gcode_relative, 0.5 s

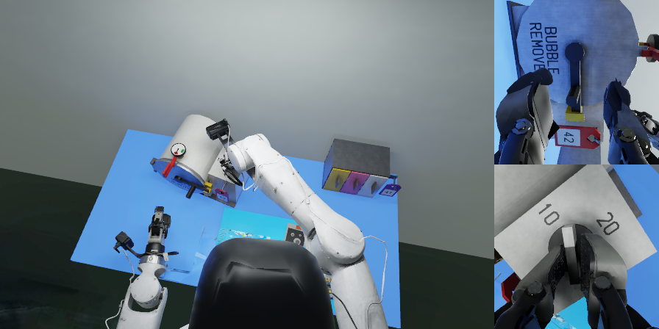R 618 78 194, 41 28 -87, 55 -83 -1, 13. L 442 292 133, 100 5 -8, 9 -5 100, 39. Camera 64 4 1167, 48 2 -87, 5 -100 1

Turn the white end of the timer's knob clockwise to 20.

T1 G91 G1 X-0.6 Y-0.8 Z0.1 A10.9 B12.3 C-26.1 S11.7
T2 G91 G1 X0.0 Y0.0 Z0.0 A0.0 B0.0 C0.0 S40.2
